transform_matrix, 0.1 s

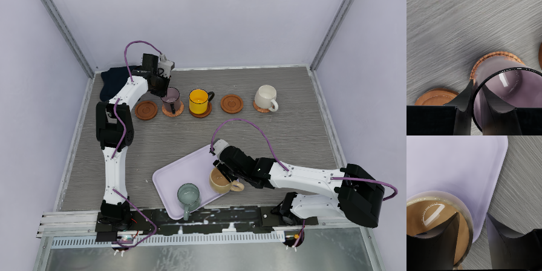R 175 -84 69, 53 41 -74, 70 -70 12, 35. L 551 173 67, 53 -28 -80, -46 -89 0, 9. Camera -174 -5 954, 49 1 -87, -3 -100 -2
right matrix: 0.472 0.701 0.534 0.175 0.582 -0.703 0.409 -0.084 0.662 0.118 -0.740 0.069; gripper: 0.035
left matrix: 0.713 -0.464 0.525 0.551 -0.371 -0.886 -0.278 0.173 0.594 0.004 -0.804 0.067; gripper: 0.009

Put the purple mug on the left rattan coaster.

right matrix: 0.458 0.719 0.523 0.176 0.600 -0.684 0.416 -0.084 0.656 0.123 -0.744 0.063; gripper: 0.000
left matrix: 0.710 -0.458 0.534 0.550 -0.360 -0.889 -0.283 0.171 0.605 0.009 -0.796 0.073; gripper: 0.029
